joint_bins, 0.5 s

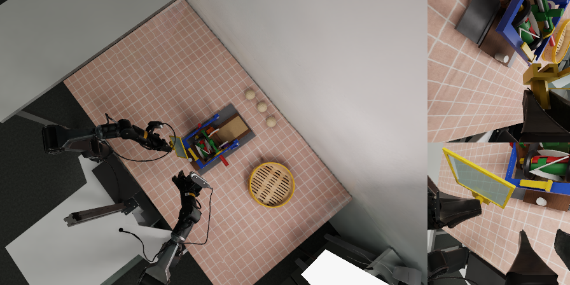R joints 23 76 -56 40 48 -5, 263 -77 206, 26 63 -74, 21 -78 -59, 35. L joints -26 78 -53 -41 38 -35, 277 65 186, 33 -61 -72, 43 -59 69, 16. Camera 341 -178 1400, 9 11 -99, 78 -63 0

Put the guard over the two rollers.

164 135 131 54 100 196 88 143 153 110 106 143 87 0
